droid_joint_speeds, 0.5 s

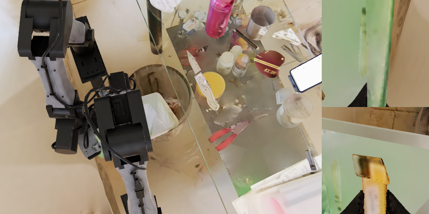R joints 81 120 53 -20 -13 -13, 12 39 67, -20 9 -98, 98 9 -20, 21. L joints -113 111 37 -16 -11 -31, -64 48 66, 17 -7 -98, -98 -14 -16, 2. Camera 17 -329 1247, 12 31 -94, 94 -35 0

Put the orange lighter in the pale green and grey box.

[0.01, 0.05, -0.01, 0.06, 0.00, 0.01, 1.00, 0.00, 0.00, 0.00, 0.00, 0.00, 0.00, 1.00]
